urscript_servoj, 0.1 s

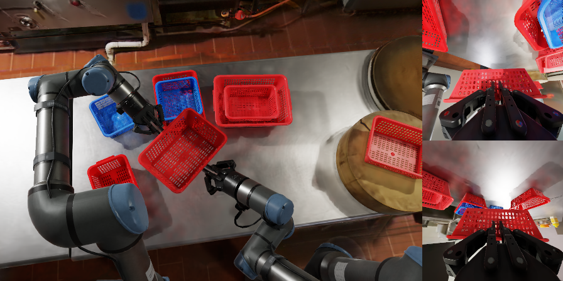R joints -41 -86 -143 15 90 179, 428 -7 234, 53 64 -55, -77 64 0, 12. L joints -78 -123 -67 -130 59 -24, 551 139 233, -54 -64 -55, 76 -65 0, 12. Camera 161 25 1255, 34 -5 -94, -2 -100 4
servoj([-0.7128, -1.4951, -2.4953, 0.2588, 1.5751, 3.1189]) # right
rq_move(221) # right
servoj([-1.3679, -2.1435, -1.1753, -2.2608, 1.0317, -0.4261]) # left
rq_move(221) # left

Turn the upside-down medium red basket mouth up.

servoj([-0.7173, -1.4910, -2.4934, 0.2535, 1.5846, 3.1174]) # right
servoj([-1.3730, -2.1370, -1.1836, -2.2587, 1.0283, -0.4288]) # left
